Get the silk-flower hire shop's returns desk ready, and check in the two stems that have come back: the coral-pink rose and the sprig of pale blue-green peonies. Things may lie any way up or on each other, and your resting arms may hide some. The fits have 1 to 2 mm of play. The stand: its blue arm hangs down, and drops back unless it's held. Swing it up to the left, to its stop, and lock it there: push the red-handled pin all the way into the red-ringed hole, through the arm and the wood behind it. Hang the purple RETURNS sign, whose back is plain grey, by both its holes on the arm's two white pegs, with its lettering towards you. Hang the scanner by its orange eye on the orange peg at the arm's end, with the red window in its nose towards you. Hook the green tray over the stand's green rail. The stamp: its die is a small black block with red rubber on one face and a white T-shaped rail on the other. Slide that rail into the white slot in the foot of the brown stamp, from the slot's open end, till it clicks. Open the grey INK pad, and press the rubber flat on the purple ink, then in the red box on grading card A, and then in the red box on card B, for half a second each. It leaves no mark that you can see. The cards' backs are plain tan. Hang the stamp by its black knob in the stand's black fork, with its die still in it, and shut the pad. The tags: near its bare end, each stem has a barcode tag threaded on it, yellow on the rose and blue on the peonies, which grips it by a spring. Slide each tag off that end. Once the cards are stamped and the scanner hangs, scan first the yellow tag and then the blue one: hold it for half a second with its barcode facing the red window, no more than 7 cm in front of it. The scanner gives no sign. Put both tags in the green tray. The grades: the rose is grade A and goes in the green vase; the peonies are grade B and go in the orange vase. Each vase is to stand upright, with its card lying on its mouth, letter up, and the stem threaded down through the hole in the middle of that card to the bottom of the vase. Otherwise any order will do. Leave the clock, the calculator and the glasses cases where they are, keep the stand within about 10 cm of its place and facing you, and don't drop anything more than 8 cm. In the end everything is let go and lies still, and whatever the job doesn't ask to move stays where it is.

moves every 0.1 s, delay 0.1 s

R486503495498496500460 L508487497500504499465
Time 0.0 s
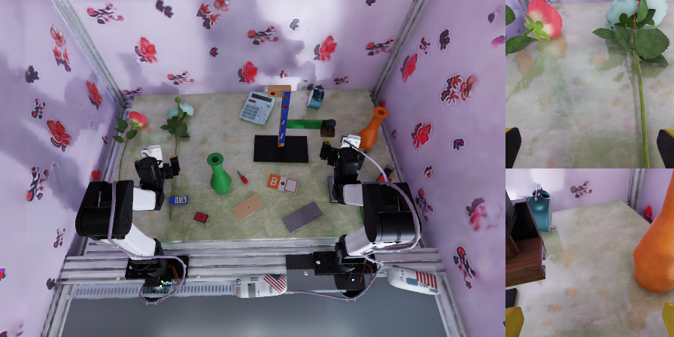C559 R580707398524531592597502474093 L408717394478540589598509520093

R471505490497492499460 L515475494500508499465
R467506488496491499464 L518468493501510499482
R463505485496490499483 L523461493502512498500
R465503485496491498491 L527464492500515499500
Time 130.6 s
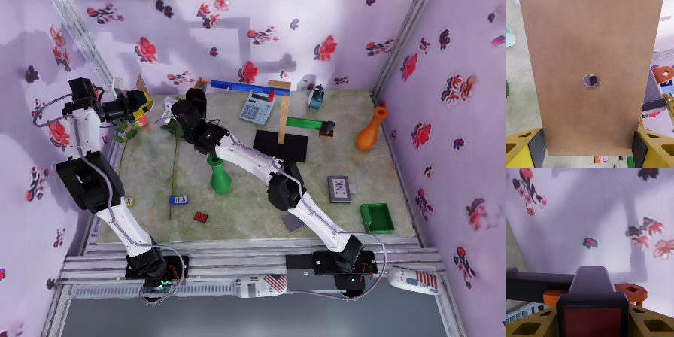C559 R451666421490512599518403514038 L412669417571539559555417489057

R500494499
R500494499
R500494499
R500494500
R501494500
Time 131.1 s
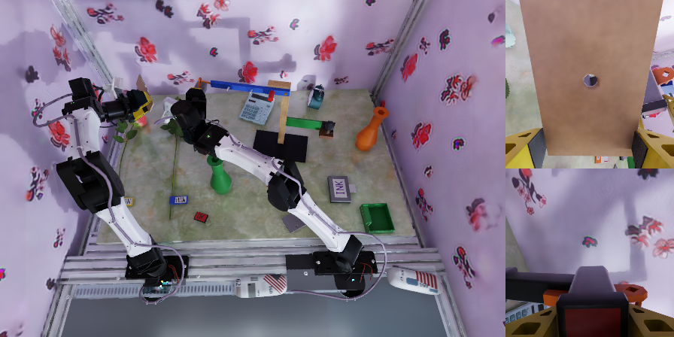C559 R451666421490512599518403514038 L412669417571539559555417489057

R500495500
hold
hold
hold
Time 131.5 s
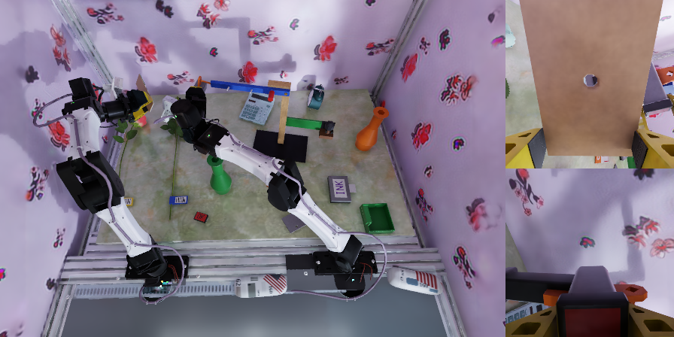C559 R451664421490511599519403513038 L412669417571539559555417489057

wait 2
R500504500499500498490
R501505499498501497490
R501505499499501497490
R501505499
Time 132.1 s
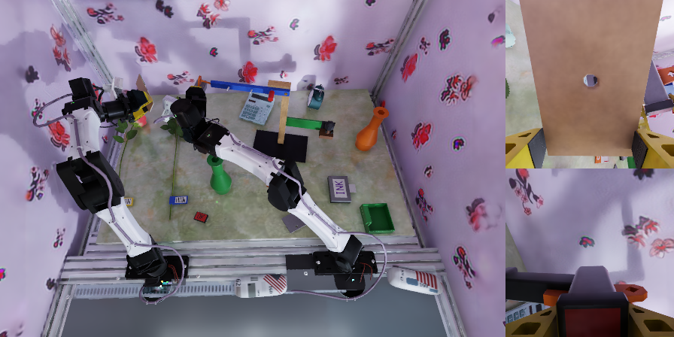C559 R452663420491512599519403513038 L412669417571539559555417489057

R500509500
R501510500499501497490
R502510500499502497490
R502510500499502497490
R503511500498503497490
R504511500498503496490
R505511500498504496490
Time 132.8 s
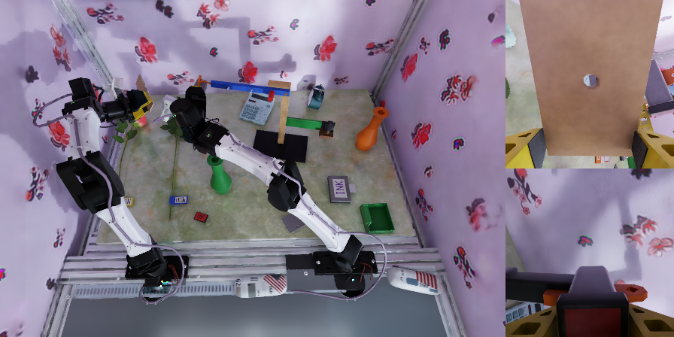C559 R451663420491512599518403513038 L412669417570539559555417489057

R507511501499505496490
R508510501499505496490
R510510502499506496490
R511511502499507495490
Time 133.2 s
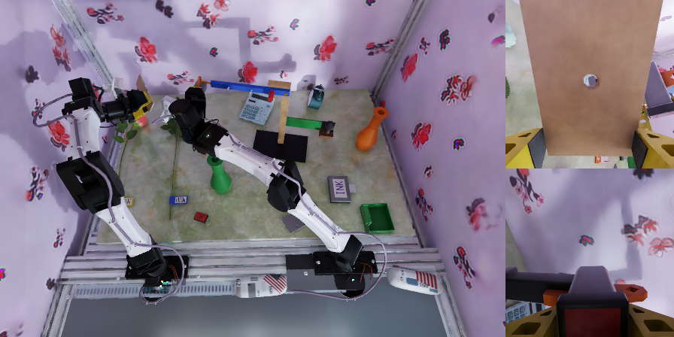C559 R451663419491512599518403514038 L412669417570539559555417489057

R513512502499508495490
R515512502499509494490
R517513503498510493490
R519514503498510493490
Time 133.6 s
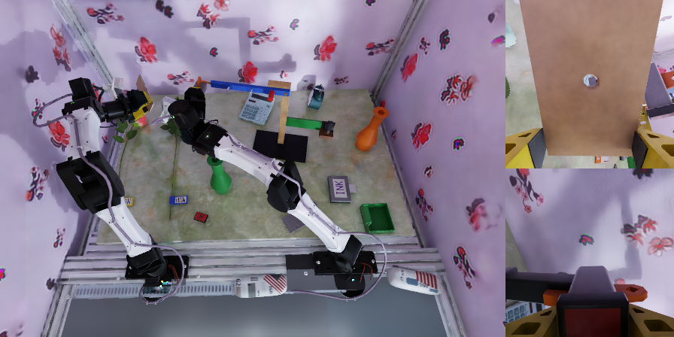C559 R451663419492512599517402513038 L412669417570539559555417489057

R500500500500500500490
R500500500
hold
R502501502
R502501504
R502501505499499500490
R502502506
R500502506499497500490
